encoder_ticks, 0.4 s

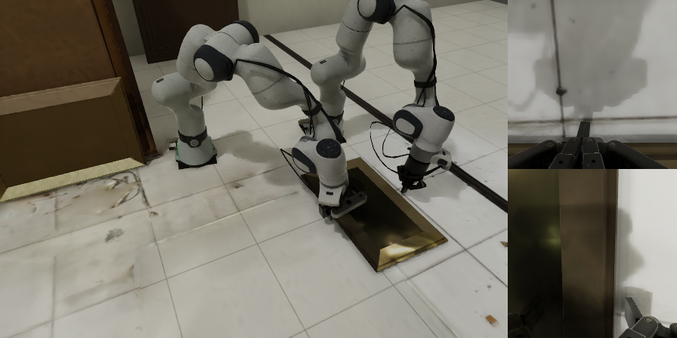R joints 23 38 19 -112 12 156 19, 466 162 21, -5 31 -95, 14 -94 -31, 88. L joints 17 14 1 -146 -6 159 -75, 423 450 25, -1 -3 -100, 99 14 -1, 0. Camera 1116 -327 899, -73 18 -66, 24 97 0
2314,2480,2266,778,2189,3824,2260,88,2244,2209,2054,390,1984,3856,1196,0

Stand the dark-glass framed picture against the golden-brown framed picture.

2320,2503,2264,790,2187,3837,2257,88,2247,2239,2047,402,1974,3871,1198,0
